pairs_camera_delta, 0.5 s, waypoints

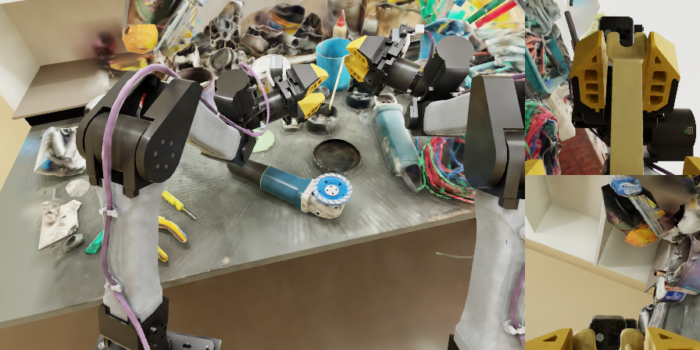R 182 -247 633, -82 -49 28, 12 34 93, 30. L 115 -177 622, 92 -40 7, -9 -37 -92, 62. Camera 588, -7 -66 -75

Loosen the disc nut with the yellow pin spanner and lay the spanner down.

R: grip=-30 | L: position x=+1 y=-9 z=-2 rotation rx=+2.0 ry=+0.4 rz=-1.4 grip=-1
